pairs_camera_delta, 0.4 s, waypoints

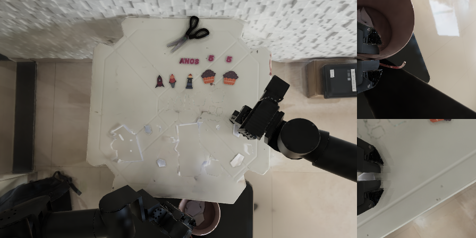R 206 17 870, 5 7 100, 82 57 -8, 13. L 34 380 905, 51 56 65, -57 79 -23, 10. Camera 895, -5 -7 -100

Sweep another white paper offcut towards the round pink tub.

R: position x=-16 y=+28 z=+0 rotation rx=-0.5 ry=+0.5 rz=+0.6 grip=-1 | L: position x=+0 y=+0 z=+0 rotation rx=+0.0 ry=+0.1 rz=+0.1 grip=-10
